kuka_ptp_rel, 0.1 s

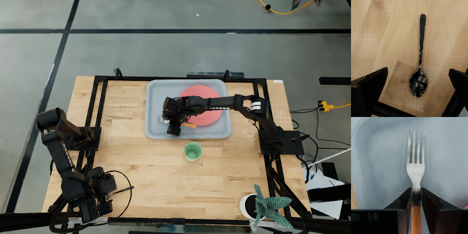R joints -11 126 95 -37 0 1, 101 38 48, 9 37 -92, 98 -22 0, 11. L joints -65 95 64 -59 -13 -88, -246 309 81, 9 -19 -98, -93 -37 -1, 80. Camera -312 15 1039, 40 1 -91, 2 -100 0

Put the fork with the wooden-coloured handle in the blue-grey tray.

R: GRIP(0.0)
L: PTP_REL {A1 0.01, A2 0.12, A3 0.01, A4 0.02, A5 0.04, A6 -0.50}
L: GRIP(75.6)
